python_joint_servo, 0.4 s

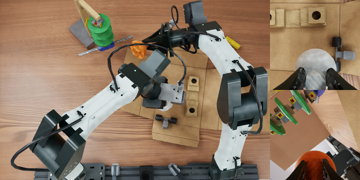R joints 12 122 95 -35 -72 63, 425 -6 181, -4 97 -25, -55 -23 -80, 22. L joints -44 101 76 -47 23 56, 243 -66 123, -5 -46 -89, -98 19 -5, 21. Camera 20 2 890, 32 4 -95, -1 -100 -5
right.servo_j([0.205, 2.131, 1.658, -0.618, -1.251, 1.103])
right.gripper.move(0.022)
left.servo_j([-0.765, 1.759, 1.333, -0.821, 0.405, 0.970])
left.gripper.move(0.021)

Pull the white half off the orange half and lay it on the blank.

right.gripper.move(0.000)
left.servo_j([-0.791, 1.860, 1.392, -0.808, 0.384, 0.948])
left.gripper.move(0.000)
